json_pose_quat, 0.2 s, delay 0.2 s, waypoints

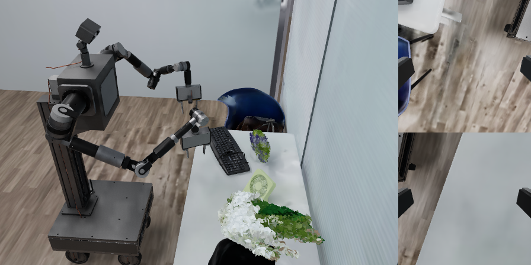R 604 -82 125, 0 18 -98, 93 35 7, 82. L 526 365 121, 5 -17 -98, -96 -29 0, 82. Base. Camera 737 -1572 1285, -6 82 -56, 100 8 0
{"right": {"position": [0.604, -0.082, 0.125], "rotation": [0.051, -0.565, -0.820, -0.076], "gripper": 0.082}, "left": {"position": [0.526, 0.365, 0.121], "rotation": [0.054, 0.798, -0.595, 0.074], "gripper": 0.082}, "base": [0.000, 0.000, 0.000]}

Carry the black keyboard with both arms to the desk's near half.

{"right": {"position": [0.603, -0.082, 0.125], "rotation": [0.049, -0.566, -0.819, -0.077]}, "left": {"position": [0.525, 0.366, 0.121], "rotation": [0.051, 0.800, -0.593, 0.077]}, "base": [0.019, -0.002, 0.001]}
